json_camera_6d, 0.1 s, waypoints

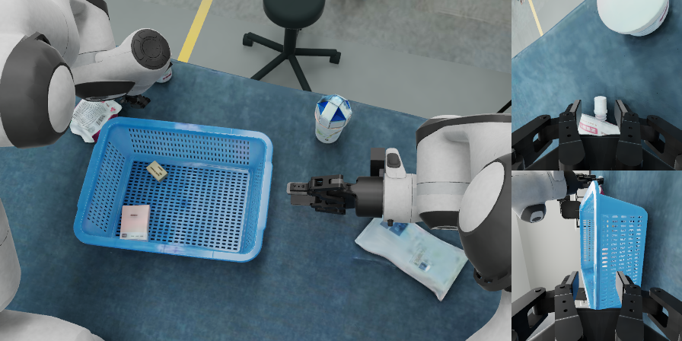R 79 44 989, -97 -3 22, 19 43 88, 44. L -310 -179 1177, -41 7 91, 68 68 26, 40. Camera 1033, 0 -42 -91
{"right": {"position": [0.079, 0.044, 0.989], "rotation": [0.119, -0.903, 0.413, 0.190, 0.428, 0.883], "gripper": 0.044}, "left": {"position": [-0.310, -0.179, 1.177], "rotation": [0.602, -0.727, 0.331, 0.683, 0.683, 0.258], "gripper": 0.040}}

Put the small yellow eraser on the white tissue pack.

{"right": {"position": [0.079, 0.044, 0.989], "rotation": [0.121, -0.902, 0.415, 0.195, 0.432, 0.881], "gripper": 0.043}, "left": {"position": [-0.300, -0.180, 1.149], "rotation": [0.598, -0.730, 0.331, 0.686, 0.680, 0.260], "gripper": 0.040}}
